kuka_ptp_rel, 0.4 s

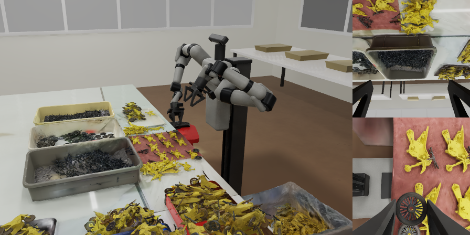R joints -43 87 -91 -133 9 3 -22, 205 -107 84, 6 64 -77, 100 -3 4, 37. L joints 52 81 115 -139 22 -68 -90, 274 252 337, 56 2 -83, 0 100 2, 89. Camera 854 1709 825, -31 -89 -34, -94 33 0

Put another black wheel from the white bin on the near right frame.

R: PTP_REL {A1 1.81, A2 -7.65, A3 2.43, A4 1.67, A5 2.13, A6 6.08, A7 1.02}
R: GRIP(31.6)
